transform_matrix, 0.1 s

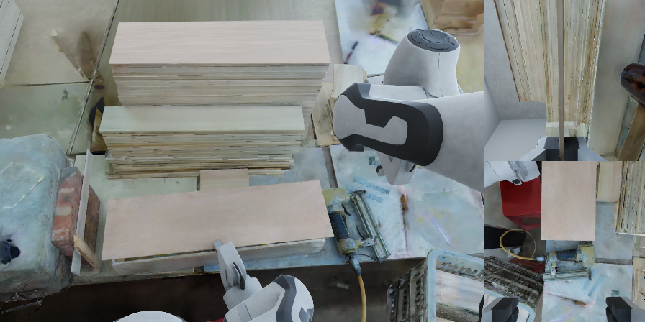R 521 -274 419, -1 -1 -100, 96 28 -1, 67. L 364 32 170, 79 61 -3, -3 -1 -100, 3. Camera 44 -76 1059, 54 9 -84, 16 -99 0
right matrix: -0.282 0.959 -0.009 0.521 0.959 0.282 -0.005 -0.274 -0.003 -0.010 -1.000 0.419; gripper: 0.067
left matrix: 0.608 -0.033 0.793 0.364 -0.794 -0.005 0.608 0.032 -0.016 -0.999 -0.029 0.170; gripper: 0.003

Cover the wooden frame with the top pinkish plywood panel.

right matrix: -0.282 0.959 -0.008 0.521 0.959 0.282 -0.007 -0.274 -0.004 -0.010 -1.000 0.419; gripper: 0.068
left matrix: 0.607 -0.022 0.794 0.363 -0.795 -0.005 0.607 0.032 -0.009 -1.000 -0.021 0.147; gripper: 0.000
